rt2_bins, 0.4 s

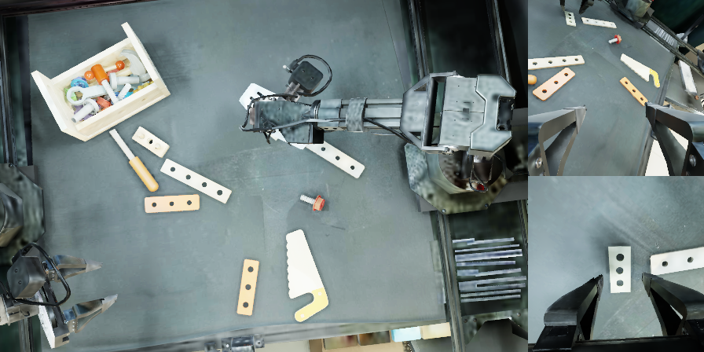R 123 -126 39, 14 -17 -97, -72 -70 2, 46. L -143 209 196, 17 -86 -49, -81 -40 43, 61. Camera -76 -63 1097, 9 -2 -100, -12 -99 0

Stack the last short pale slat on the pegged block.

0 128 127 119 128 128 128 63 128 128 128 128 128 128 0
